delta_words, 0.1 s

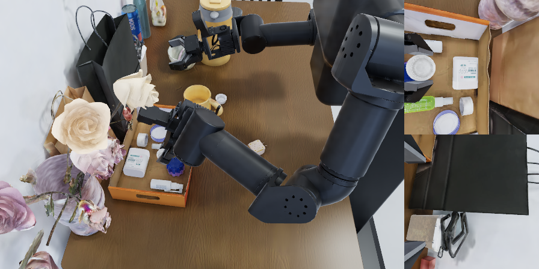R -132 782 951, -97 25 -6, -7 -2 100, 107. L -122 845 587, -47 88 6, 13 0 99, 40. Camera 950, -1 79 61, 100 1 0

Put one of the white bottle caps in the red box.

L left 23 down 12 away 18 tipleft 1 close 20
